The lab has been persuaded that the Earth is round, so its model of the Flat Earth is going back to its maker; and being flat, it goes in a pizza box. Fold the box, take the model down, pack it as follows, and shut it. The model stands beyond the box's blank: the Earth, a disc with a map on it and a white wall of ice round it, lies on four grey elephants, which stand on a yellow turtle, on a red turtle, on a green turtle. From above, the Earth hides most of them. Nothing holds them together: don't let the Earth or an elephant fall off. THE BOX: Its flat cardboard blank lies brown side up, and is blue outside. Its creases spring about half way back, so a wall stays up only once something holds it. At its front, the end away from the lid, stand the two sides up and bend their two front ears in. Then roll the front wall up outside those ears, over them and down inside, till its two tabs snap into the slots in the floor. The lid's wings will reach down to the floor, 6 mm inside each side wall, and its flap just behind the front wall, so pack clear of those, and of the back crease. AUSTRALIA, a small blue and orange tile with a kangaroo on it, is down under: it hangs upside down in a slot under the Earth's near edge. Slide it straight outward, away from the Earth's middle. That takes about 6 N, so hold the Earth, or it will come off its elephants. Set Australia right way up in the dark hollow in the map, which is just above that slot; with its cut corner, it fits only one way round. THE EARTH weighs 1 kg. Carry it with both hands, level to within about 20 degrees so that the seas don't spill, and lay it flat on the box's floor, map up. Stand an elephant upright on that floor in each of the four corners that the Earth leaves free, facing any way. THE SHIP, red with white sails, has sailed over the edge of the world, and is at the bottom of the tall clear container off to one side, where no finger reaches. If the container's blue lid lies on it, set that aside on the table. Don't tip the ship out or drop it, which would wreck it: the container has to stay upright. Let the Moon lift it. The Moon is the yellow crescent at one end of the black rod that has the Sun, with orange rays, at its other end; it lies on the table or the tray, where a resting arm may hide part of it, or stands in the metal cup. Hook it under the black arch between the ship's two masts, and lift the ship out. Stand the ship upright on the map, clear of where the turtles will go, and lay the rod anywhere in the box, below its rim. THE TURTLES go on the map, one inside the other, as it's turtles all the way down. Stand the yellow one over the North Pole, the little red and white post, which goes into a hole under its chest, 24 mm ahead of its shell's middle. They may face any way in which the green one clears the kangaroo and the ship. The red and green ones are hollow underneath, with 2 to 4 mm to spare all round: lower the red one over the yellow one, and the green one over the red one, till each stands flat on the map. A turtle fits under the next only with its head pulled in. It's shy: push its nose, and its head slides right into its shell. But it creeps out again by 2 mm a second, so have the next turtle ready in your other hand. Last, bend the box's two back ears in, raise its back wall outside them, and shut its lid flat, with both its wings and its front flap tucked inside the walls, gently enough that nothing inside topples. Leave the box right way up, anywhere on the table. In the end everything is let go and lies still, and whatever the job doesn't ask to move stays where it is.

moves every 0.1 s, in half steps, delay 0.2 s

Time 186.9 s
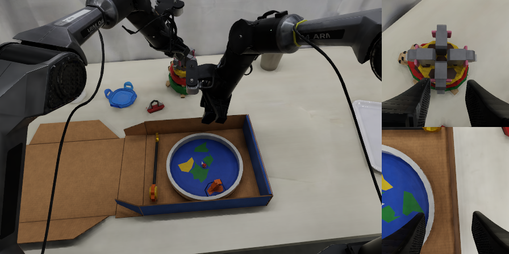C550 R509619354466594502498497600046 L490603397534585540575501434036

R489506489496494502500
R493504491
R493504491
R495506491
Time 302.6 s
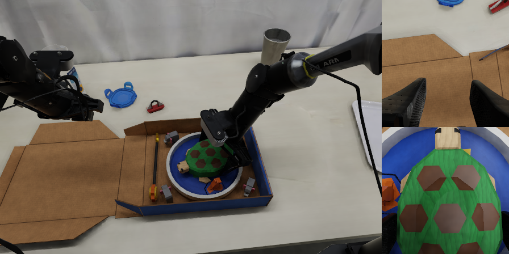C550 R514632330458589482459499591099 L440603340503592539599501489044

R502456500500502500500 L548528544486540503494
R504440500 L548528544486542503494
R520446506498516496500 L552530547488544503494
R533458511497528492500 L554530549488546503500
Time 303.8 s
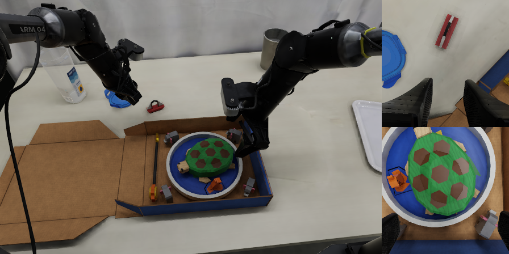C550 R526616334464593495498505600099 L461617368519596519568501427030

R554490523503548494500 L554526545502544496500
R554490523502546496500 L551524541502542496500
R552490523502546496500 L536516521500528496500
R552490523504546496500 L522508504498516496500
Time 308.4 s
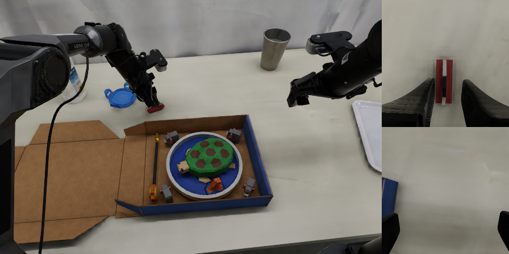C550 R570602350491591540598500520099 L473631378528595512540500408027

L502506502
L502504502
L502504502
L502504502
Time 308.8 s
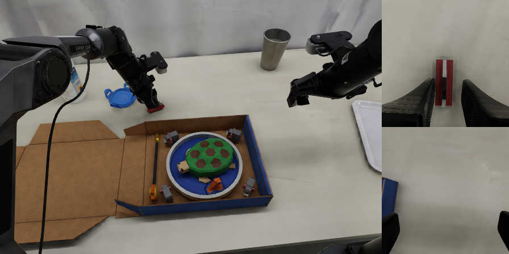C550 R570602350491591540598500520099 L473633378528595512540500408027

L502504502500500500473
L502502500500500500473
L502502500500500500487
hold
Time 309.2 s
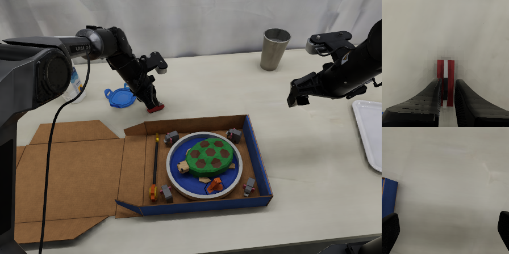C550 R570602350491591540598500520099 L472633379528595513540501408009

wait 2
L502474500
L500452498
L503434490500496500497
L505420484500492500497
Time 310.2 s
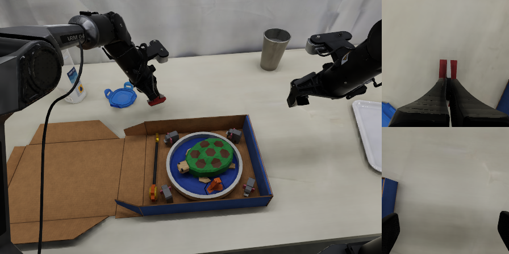C550 R570602350491591540598500520099 L475622376528595514545500410004

L514458453502474502497
L514458453502472500497
L519458447502470500497
L521460442502466500497
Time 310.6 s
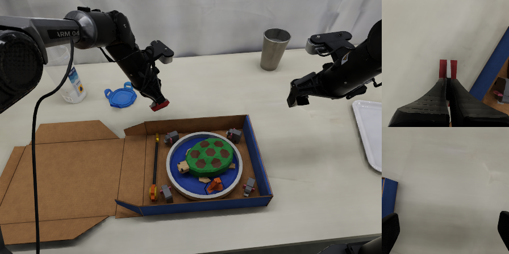C550 R570602350491591540598500520099 L479617366526595516556499417004

L521472440504466500497
L521482444504468500497
L519492447504470500497
L518496451504470500497
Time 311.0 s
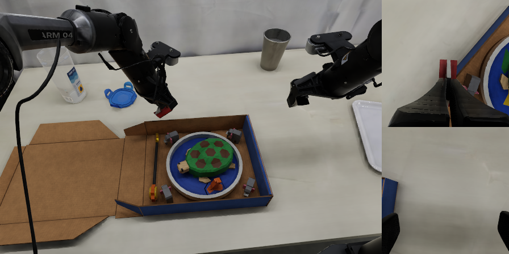C550 R570602350491591540598500520099 L483613356522595520569499428004

L518498453504470500497
L518498453504470500497
L516498453504470500497
L518498453504472500497
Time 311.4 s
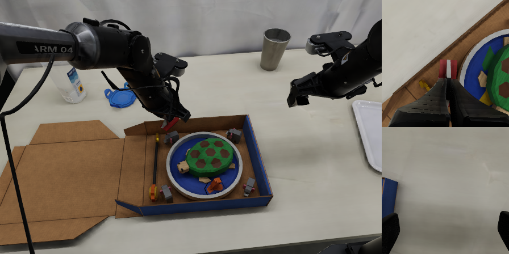C550 R570602350491591540598500520099 L488613346518596523580499440004

L516502457504474500497
L515504463504476498497
L511504471504480498497
L508502481504484498497
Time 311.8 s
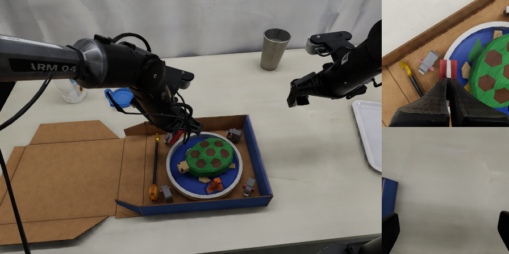C550 R570602350491591540598500520099 L491615337514596525588500453004

L503504492504490500497
L500506500504496500497
L498508504
L497512506
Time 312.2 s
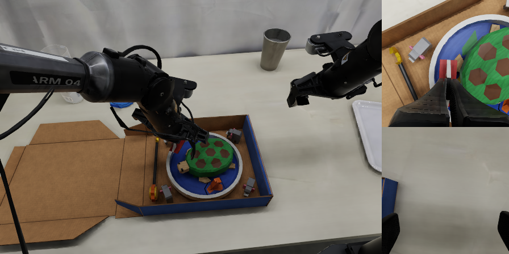C550 R570602350491591540598500520099 L493617333512596526592500460004

L497516506
L498518504
L498514504
L498506504
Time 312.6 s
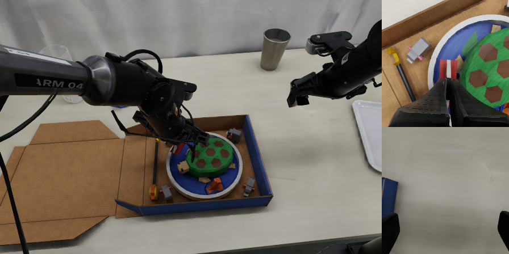C550 R570602350491591540598500520099 L493618333512595527592499460004

L498502504
L496500504
L496500504
L496500504
L496500504
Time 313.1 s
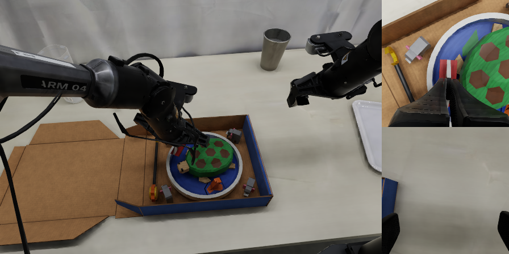C550 R570602350491591540598500520099 L493620333512595527592499460004

L498500504
hold
hold
hold
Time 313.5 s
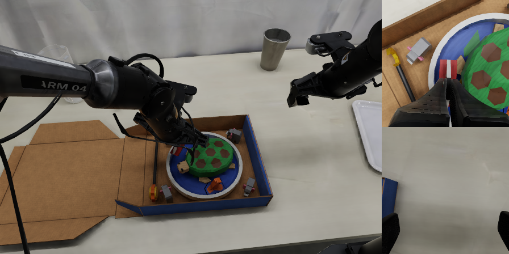C550 R570602350491591540598500520099 L493620334512595528592500460004

L498510500498494500497
L498518498496490502497
L498524496494488501497
L498526496494488503497
L502524496496492502497
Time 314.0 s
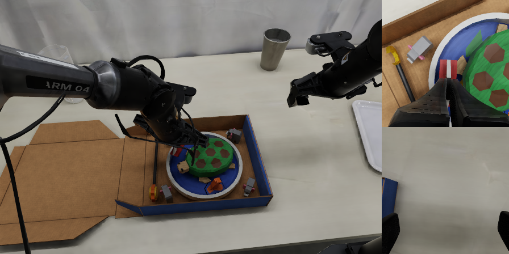C550 R570602350491591540598500520099 L492621334511596527593500463004

L504522498
L506520501
L504520498
L502516498
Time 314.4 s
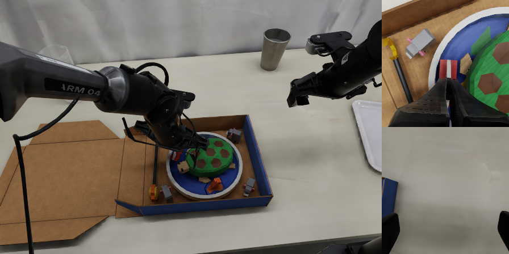C550 R570602350491591540598500520099 L492625333508596525595500468004

L502514498
L502514498
L502514496
L502514496
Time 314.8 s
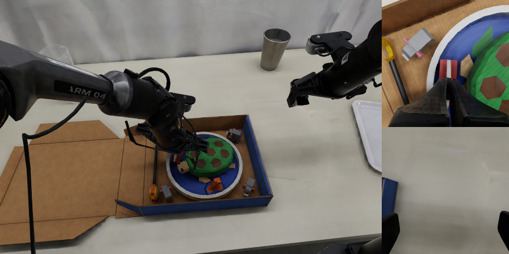C550 R570602350491591540598500520099 L492628334508596526595500468004

L500510496
L502506496
L500504496
L500504496
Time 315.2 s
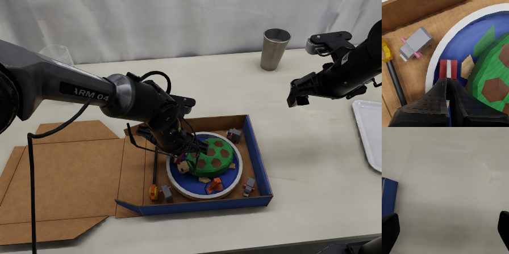C550 R570602350491591540598500520099 L492629334509596526595500468004

L500504496500502502514
L500504496500502502513
L500504496498502502510
hold
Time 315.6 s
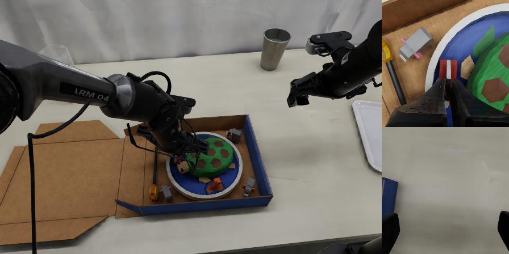C550 R570602350491591540598500520099 L492630333508596526595501467010

hold
hold
hold
hold
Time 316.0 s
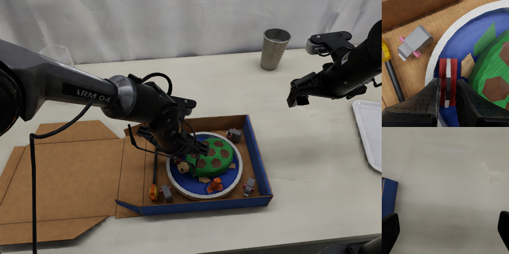C550 R570602350491591540598500520099 L492630333508596526594501467015

hold
hold
hold
hold
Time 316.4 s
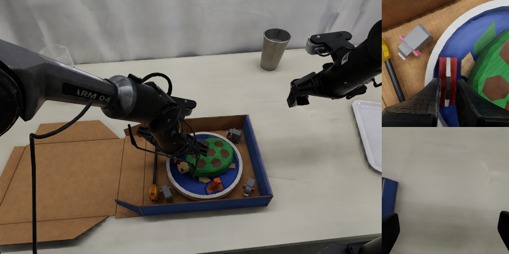C550 R570602350491591540598500520099 L492630333508596525594501466015

hold
R474506494498490500496 L500488502
R449510487494480497500 L500480500
R433514482492476497493 L500472500
R432514480492474497495 L500464502
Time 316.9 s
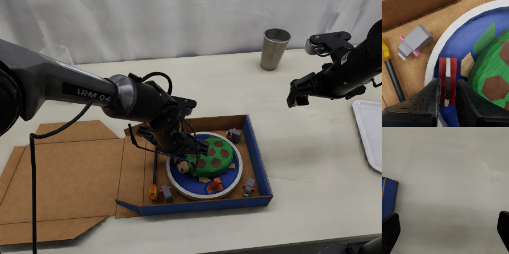C550 R568602350491591539598500522097 L492630333508597525594501467016

R434512480492476497492 L496448504502496498500
R431510482492476497494 L491434505502494498500
R429510482492474497492 L469448511500478498505
R429510482492474497495 L448468517496466498505
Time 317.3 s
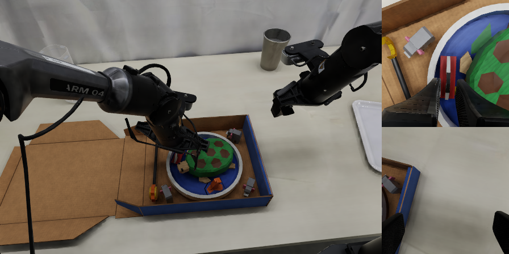C550 R556606346486593533593500537086 L492623333507597524595501468016

R431510482492476497493 L432488522494454497507
R431508482492476497495 L426496524494450497500
R433508482492478497493 L430496522494452495506
R434508480494478497495 L432498518496454498500
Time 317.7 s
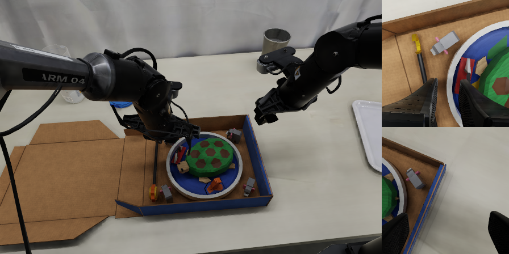C550 R547608344484595528588500548078 L485620335503597523599501483023

R434508480494478495493 L432500516496454498506
R434508480494478495495 L430502516496452498500
R430508480494478495492 L430502514496454498506
R426510477494476495494 L432502514496454498500
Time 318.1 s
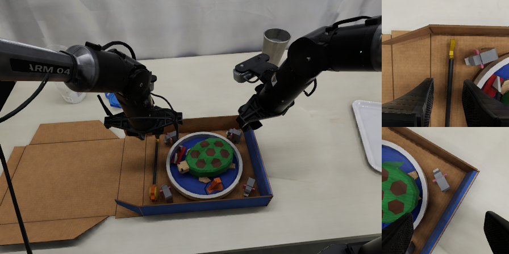C550 R535611341483596522580501560069 L473620340499598521599499512031

R422510477494476495492 L435504512496456500505
R420510477494476495494 L435504512496456500500
R418510475496478496491 L434506514496456500506
R418510475496478498494 L432506518496454500505
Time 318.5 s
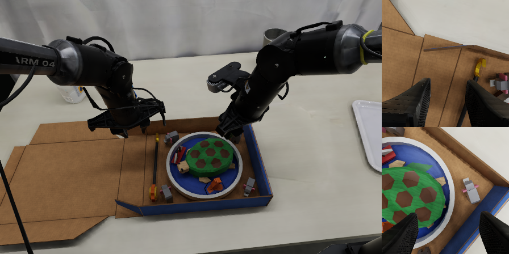C550 R524613338483597518573501568060 L464621342496598519594498533036

R418510475496478498491 L432506518496454498506
R420510475498478498494 L432506518496454498500
R418510473498480498491 L430508518498452500506
R418510473498480498494 L430510518498450500505
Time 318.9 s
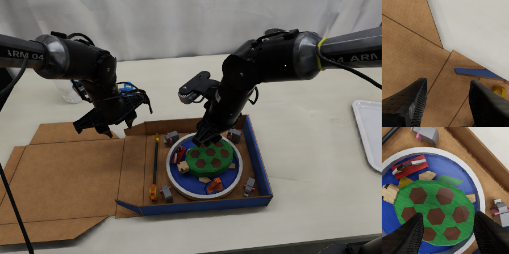C550 R511616335482597514564501577048 L454621345492599515584498555043

R418510475498482500491 L428512518498450500507
R418508475498482500494 L426512518498450500500
R418508473500482500491 L426512518498452500506
R418508471500482500494 L426512518498452500500
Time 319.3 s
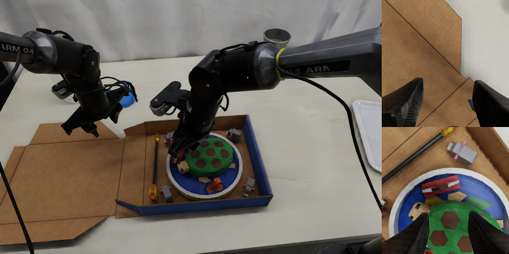C550 R498619331481598512556501583037 L443623348490599512566498575051

R418510471500484502491 L424512517498450500506
R420510473500484502494 L424512517498450500505
R420512473500486502492 L422512517500450500507
R420512473502486502494 L422512517500450500505
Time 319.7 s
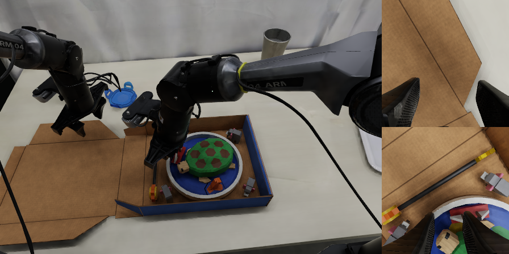C550 R485622328480597511548500588026 L432625352488599508543498590058

R418514471502486504491 L422512517502450500507
R418514471502486504494 L422512517502450500505
R420512473502488504492 L426510516502454500506
R420512473502488504495 L429510514502456500500
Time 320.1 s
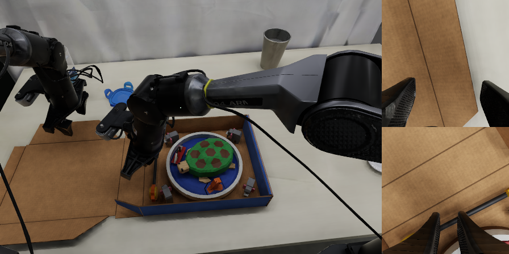C550 R471626324477597510541500591016 L420627355487599505517497598067

R422510473501488506495 L451506508500470500500
R422510473503488508500 L474504502500484500500
R448504477501492506500 L488500497500494500500
R458510480502494504496 L494500495
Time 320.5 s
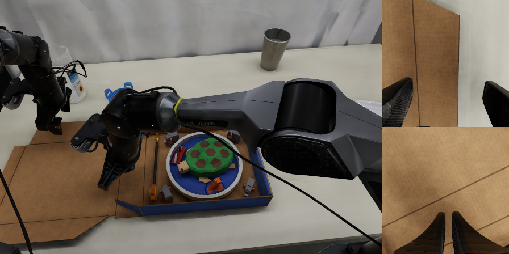C550 R459629321473596510536500593005 L411629358486599503496496600071

R463516483502494504500 L496500496
R471512485 L498500496
R481516488 L498500496
R484516495
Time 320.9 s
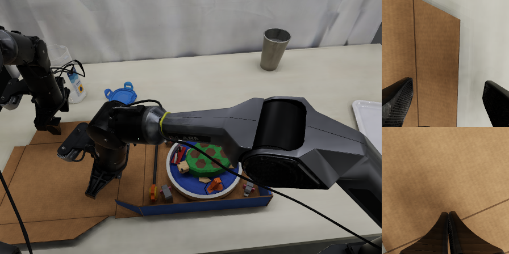C550 R452633319471595510533500594000 L410629358486599503496496600071

R486514497
R488506497
R488502497
R490504497
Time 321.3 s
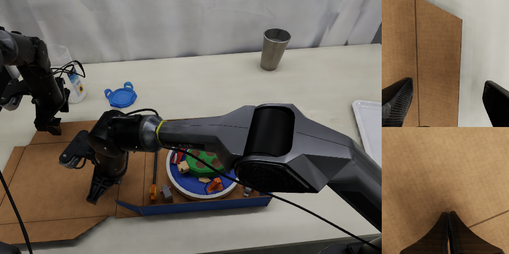C550 R451638318472595509532500595000 L410629358486599503495496600071

R492508495
R494510495
R494512495
R496516496
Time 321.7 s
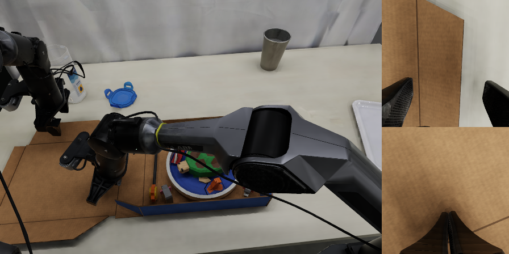C550 R450639318470595510532500595000 L410629357486599503495497600071

R499516494
R501514494
R503514492
R503516492
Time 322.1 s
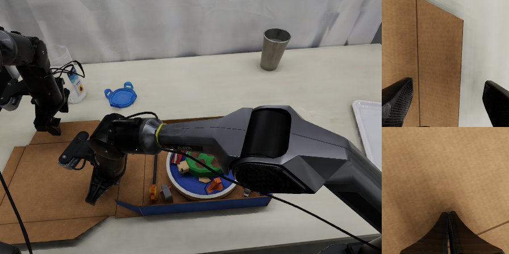C550 R449639319469594510532500595000 L410629357486599503495496600071

R503516492
R503514492
R503514492
R503514494
R503514492 L498514500
R503514492 L498528502
R503512494 L498540502
R503512494 L498548502
R503514494 L498550500498498502500
R503512494 L498548500
